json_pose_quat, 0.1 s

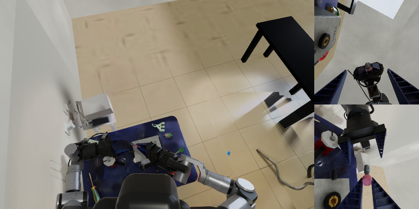R 355 57 230, 39 85 -34, 60 4 80, 18. L 368 124 211, 24 -97 2, 42 12 90, 83. Camera 73 -40 1272, 46 0 -89, 1 -100 1
{"right": {"position": [0.355, 0.057, 0.230], "rotation": [0.037, -0.389, -0.720, -0.573], "gripper": 0.018}, "left": {"position": [0.368, 0.124, 0.211], "rotation": [0.710, 0.659, 0.238, -0.073], "gripper": 0.083}}

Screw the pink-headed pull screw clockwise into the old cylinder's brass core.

{"right": {"position": [0.357, 0.053, 0.223], "rotation": [0.033, -0.417, -0.750, -0.513], "gripper": 0.000}, "left": {"position": [0.360, 0.145, 0.201], "rotation": [0.667, 0.709, 0.223, -0.051], "gripper": 0.084}}
